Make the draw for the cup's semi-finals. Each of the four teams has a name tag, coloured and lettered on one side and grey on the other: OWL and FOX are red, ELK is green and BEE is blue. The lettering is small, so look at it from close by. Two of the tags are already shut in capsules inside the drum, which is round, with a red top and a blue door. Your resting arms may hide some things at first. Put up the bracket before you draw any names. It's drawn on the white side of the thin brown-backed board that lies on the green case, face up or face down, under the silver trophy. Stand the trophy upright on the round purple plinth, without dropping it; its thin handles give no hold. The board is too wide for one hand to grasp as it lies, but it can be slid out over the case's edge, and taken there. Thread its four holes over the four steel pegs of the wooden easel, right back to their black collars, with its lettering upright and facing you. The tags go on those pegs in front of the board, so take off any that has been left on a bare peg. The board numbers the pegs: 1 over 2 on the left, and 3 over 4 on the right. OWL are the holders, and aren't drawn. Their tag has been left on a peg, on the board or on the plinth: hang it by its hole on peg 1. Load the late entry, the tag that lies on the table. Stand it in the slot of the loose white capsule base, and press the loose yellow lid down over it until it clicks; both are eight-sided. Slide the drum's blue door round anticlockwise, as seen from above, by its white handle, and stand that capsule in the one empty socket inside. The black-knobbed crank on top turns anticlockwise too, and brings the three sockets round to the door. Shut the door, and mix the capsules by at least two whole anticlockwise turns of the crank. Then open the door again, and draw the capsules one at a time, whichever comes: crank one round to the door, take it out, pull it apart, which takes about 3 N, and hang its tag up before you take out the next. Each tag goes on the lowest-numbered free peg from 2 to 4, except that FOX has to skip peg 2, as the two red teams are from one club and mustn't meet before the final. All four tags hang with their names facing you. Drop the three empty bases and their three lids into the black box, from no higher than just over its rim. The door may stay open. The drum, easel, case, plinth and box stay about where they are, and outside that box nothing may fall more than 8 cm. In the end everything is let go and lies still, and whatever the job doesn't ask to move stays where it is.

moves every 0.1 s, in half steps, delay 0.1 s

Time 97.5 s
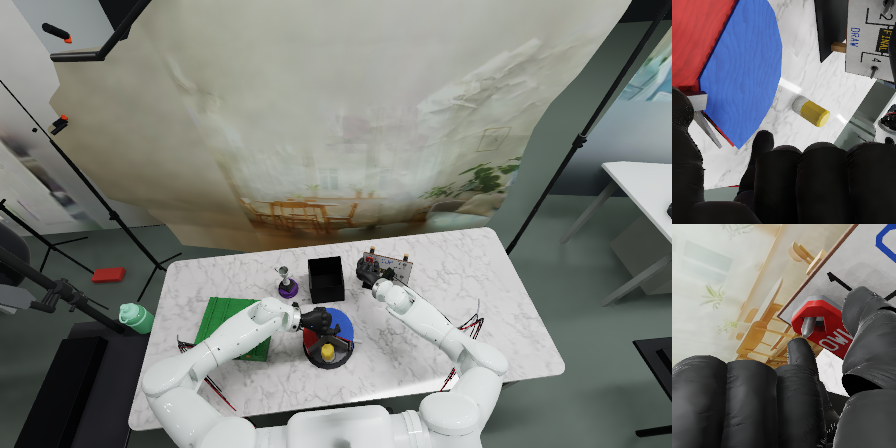C551 R527773426524544586596503472040e596734313 L486779364519594527598480503061e390717300

L501502492
L501502494
L500504496
L500504496
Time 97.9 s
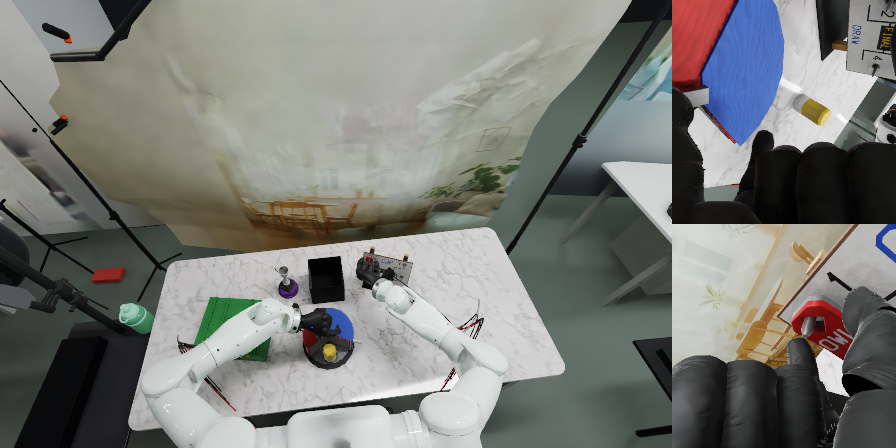C551 R527773426524544586596503472040e596734313 L486779364519594527598480503061e389717299

L500502496
L500502496
hold
hold
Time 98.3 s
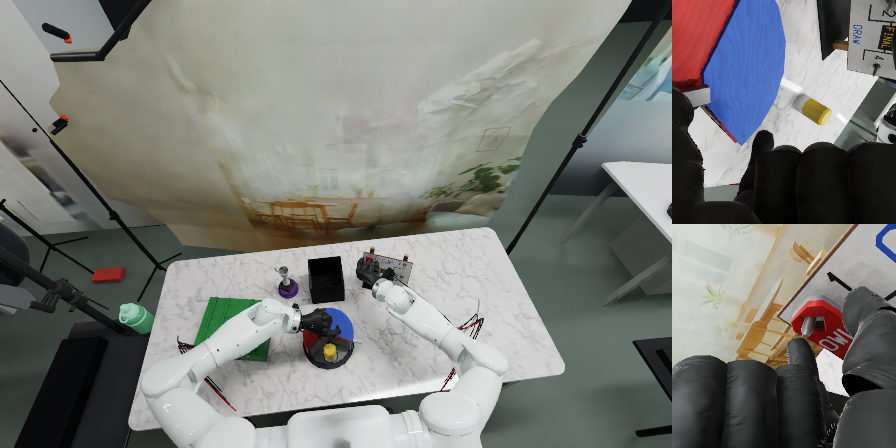C551 R527773426524544586596503472040e596734313 L486779363519594527598480503061e389717299

hold
hold
hold
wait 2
R494494479 L503500488
